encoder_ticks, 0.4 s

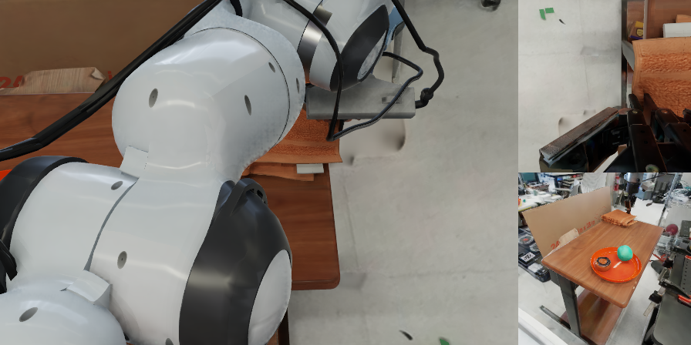R joints -14 55 -12 -70 12 125 -30, 700 -280 36, 0 0 -100, -5 100 0, 9. Camera 107 -181 884, 51 2 -86, 3 -100 0
1892,2678,1912,1249,2180,3466,1701,9

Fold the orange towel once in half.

1896,2675,1910,1244,2177,3473,1704,0
